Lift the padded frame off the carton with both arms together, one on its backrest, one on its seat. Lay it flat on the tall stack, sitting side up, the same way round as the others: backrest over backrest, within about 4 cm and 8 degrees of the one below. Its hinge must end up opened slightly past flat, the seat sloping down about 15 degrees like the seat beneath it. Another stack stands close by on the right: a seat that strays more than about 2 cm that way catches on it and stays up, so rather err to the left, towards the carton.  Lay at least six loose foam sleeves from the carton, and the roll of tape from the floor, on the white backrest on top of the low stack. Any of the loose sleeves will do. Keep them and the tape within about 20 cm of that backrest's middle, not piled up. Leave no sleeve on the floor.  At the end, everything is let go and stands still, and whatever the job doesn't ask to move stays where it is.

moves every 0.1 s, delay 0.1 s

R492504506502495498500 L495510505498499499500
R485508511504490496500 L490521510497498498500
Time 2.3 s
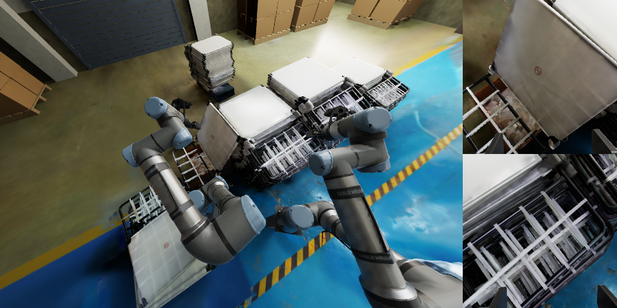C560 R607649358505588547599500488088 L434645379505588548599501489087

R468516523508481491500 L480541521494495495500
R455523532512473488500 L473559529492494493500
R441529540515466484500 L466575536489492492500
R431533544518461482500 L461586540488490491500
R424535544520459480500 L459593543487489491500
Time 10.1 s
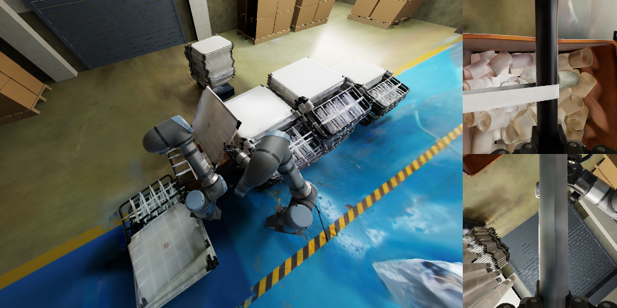C560 R477703394437514577433440456020 L386766435525595517580470551020

R531419530495496512490 L502395501500495500490
R540427542493495515490 L504398503500493500490
R546435553492494517490 L506400504500492501490
R551443561490494520490 L509402504500490501490
R554448567489494521490 L511403505500490502490
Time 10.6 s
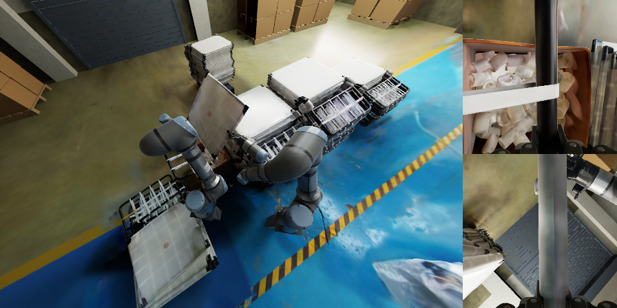C560 R487680404433510573443429458020 L387737435524596517578471556020

R554452570488496523490 L513402504498489503490
R554455573488497524490 L514400504497489503490
R553460573487499524490 L515399503496489504490
R551463573486501525490 L517398502495489505490
R548467573484503525490 L519397501494488506490
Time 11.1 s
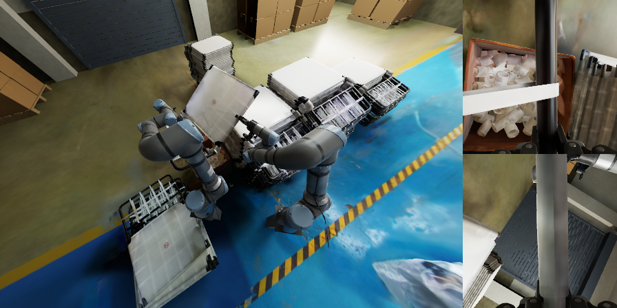C560 R502666426429503570463413466020 L390708437519597517571474565020

R546471573483505525490 L521397500493488506490
R543478576481506525490 L525398499493486506490
R541484580479507525490 L528398498493485505490
R537494585476507524490 L533404497494482504490
R533502589474508523490 L537409496495480503490
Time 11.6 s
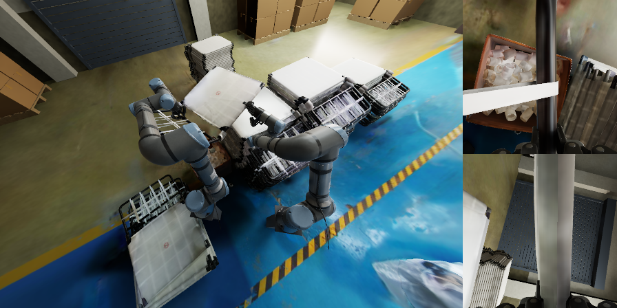C560 R515659449432499574486402485020 L397679437512599512563483576019

R528513591472507520490 L542419495497478502490
R524522591470506518490 L547427496499477502490
R521529582470503514490 L551438498500478501490
R520532574471500512490 L553446500500479501490
R519532560474497509490 L552457503501482500490
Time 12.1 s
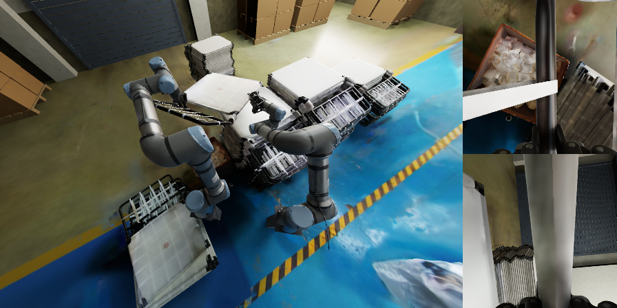C560 R523663476437509577505401515020 L409656437507599510545488589019

R518531549477496508490 L551465505501485500490
R516526536481495506490 L545473505501488500490
R515522527484495505490 L539479506501491500490
R511516518488495504490 L530485505500494500490
R507511512492496503490 L523490504500496500490
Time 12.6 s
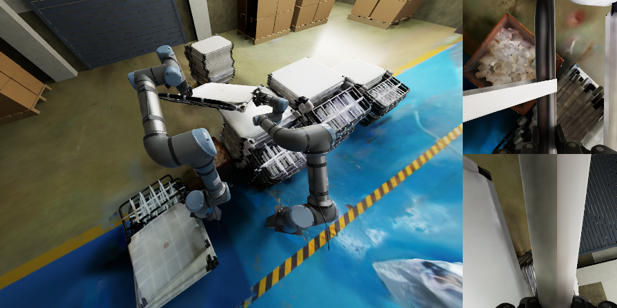C560 R529673491434522572511408538020 L422646438505599511531488594019

R503505506495497502490 L515493503
R501502503498498501490 L510496502
L506497501
R498498499 L504498500
R497497499 L503498500
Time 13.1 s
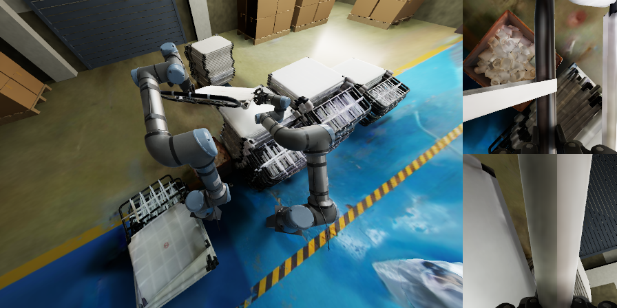C560 R531676494432525569512411543020 L426645439504599511528488595019

R497497499 L503498500
R497497499 L503498500
R497497498 L503498500
R497496498500499501540 L503498500
R497496498500499501540 L503498500
R498496497500499501540 L502498500
R498496497500499501540 L502498500
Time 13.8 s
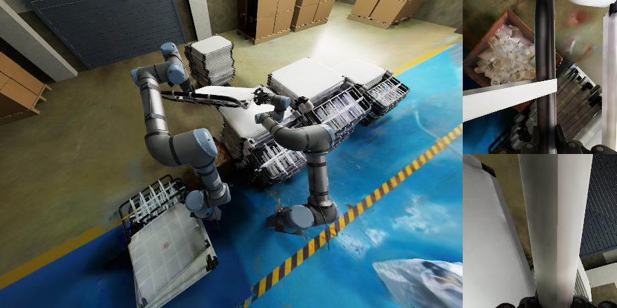C560 R531676494432525569512411544020 L427645439504599511528488595019

R505494491500499500540 L502498500
R513492486500500500524 L501498500
R529487471500500500509 L501498500
R542483458 L501498500
R559473452494504502500 L504499496501499500490
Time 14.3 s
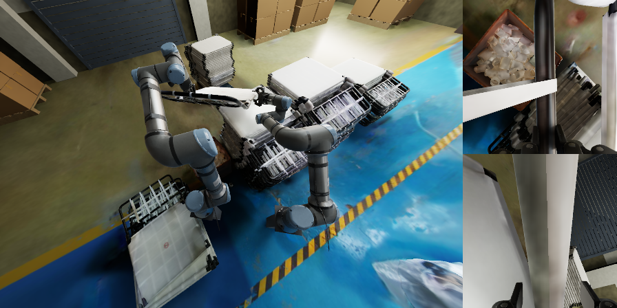C560 R533674490432525569512411544060 L427645439505599511528488595019

R572464449488508503500 L507501492501498500490
R581457452479515506500 L517505483502495499490
R585454456471520508500 L526509474503493499490
R589454457466524508500 L540514462504490499490
R592455456463527509500 L551519453505487499490
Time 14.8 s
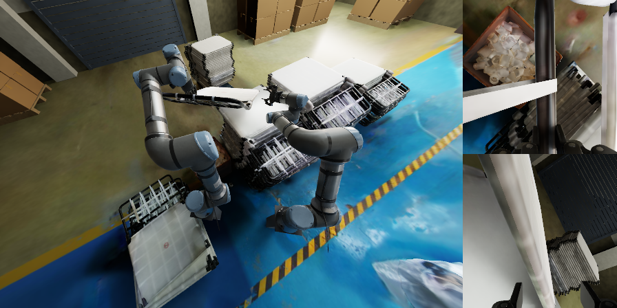C560 R554664477438533571520419555060 L431646436505599513525487596019

R596458451464525507500 L562522448505485499490
R598460447465522506500 L569524445506484499490
R599461443469517505500 L575525445506483499490
R598460441472512504500 L578526446506483499490
R597459439475509504500 L582526449506483500490
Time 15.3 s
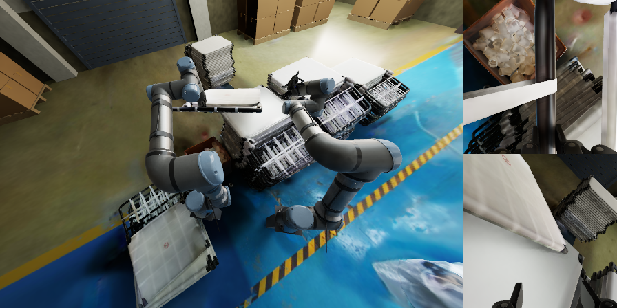C560 R583652464452556568540445573060 L450652421503598519510481598019

R596458438477506505500 L584525451506483500490
R595459436478506506500 L586524455506483500490
R594459434478507506500 L587524458506483500490
R592461431478509506500 L589523463505483500490
R591462429478511506500 L590523466505483501490
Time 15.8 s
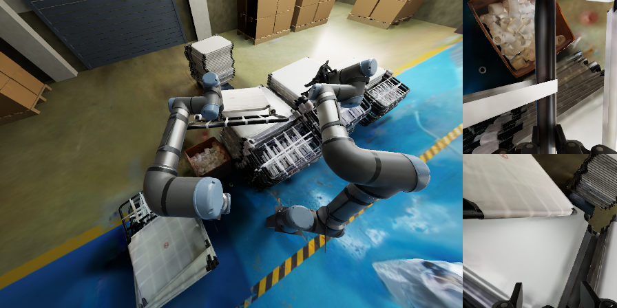C560 R613640446454569556548467581060 L476660408499597524493476597019

R590464427479511506500 L592523470505483501490
R588466426480511506500 L593524473506483501490
R582470429482510507500 L594524477506483501490
R575474433484509507500 L594525480506483501490
R564478442487507506500 L595525484506484502490
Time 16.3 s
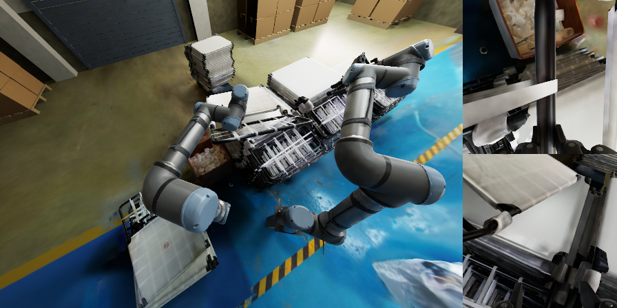C560 R640630426456578545558487580060 L504667399494596528476471593019

R554482450489505506500 L596524488506484502490
R540487462492504505500 L596525491506484502490
R529490472495503504500 L596526494507484502490
R518494482497502503500 L594532497508484503490
R511496489 L592537500508485504490
